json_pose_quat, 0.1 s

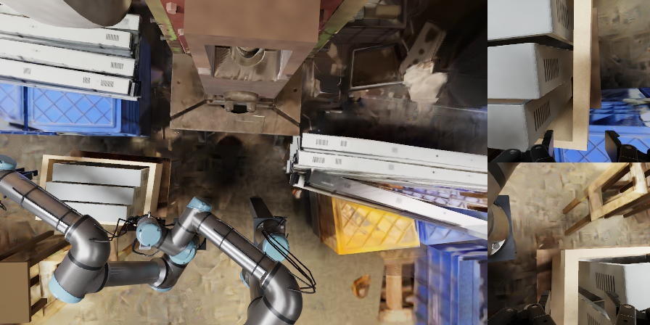R 133 354 335, -6 31 -95, 12 94 30, 65. L 329 828 329, 13 -26 -96, 13 96 -24, 60. Camera 427 1 1539, -5 -5 -100, 1 -100 5
{"right": {"position": [0.133, 0.354, 0.335], "rotation": [0.041, -0.056, -0.985, -0.156], "gripper": 0.065}, "left": {"position": [0.329, 0.828, 0.329], "rotation": [0.073, 0.059, 0.988, -0.125], "gripper": 0.060}}

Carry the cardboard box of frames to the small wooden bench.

{"right": {"position": [0.133, 0.355, 0.332]}, "left": {"position": [0.328, 0.829, 0.334], "rotation": [0.074, 0.059, 0.988, -0.123]}}
